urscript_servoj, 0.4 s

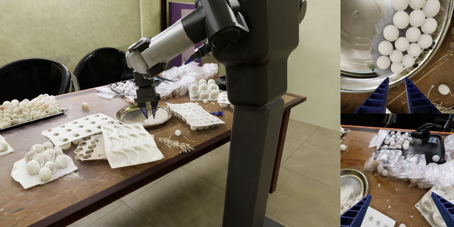R joints -12 -7 -7 -139 -13 86 -92, 446 -221 255, 83 11 -54, 14 -99 0, 103. L joints -59 32 -49 -66 64 88 100, 395 132 52, -11 -9 -99, -76 -64 14, 30. Camera -464 896 543, 64 -67 -38, -72 -69 0
servoj([-0.2049, -0.1196, -0.1217, -2.4305, -0.2336, 1.5075, -1.6112]) # right
rq_move(0) # right
servoj([-1.0365, 0.5542, -0.8576, -1.1599, 1.1199, 1.5288, 1.7434]) # left
rq_move(181) # left

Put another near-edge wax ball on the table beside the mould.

servoj([-1.0195, 0.5193, -0.8755, -1.1027, 1.0969, 1.4786, 1.7649]) # left
rq_move(183) # left
